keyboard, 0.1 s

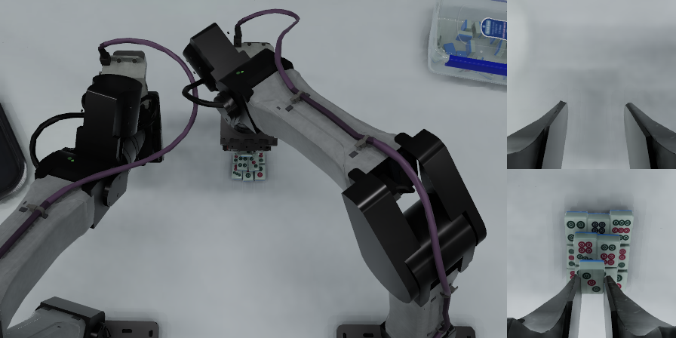R -16 809 308, -2 97 26, 100 3 -2, 16. L -180 793 322, 1 72 69, 100 1 -2, 40. Camera 860, -1 95 32, 100 1 0

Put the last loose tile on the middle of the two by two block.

R> f3 x6
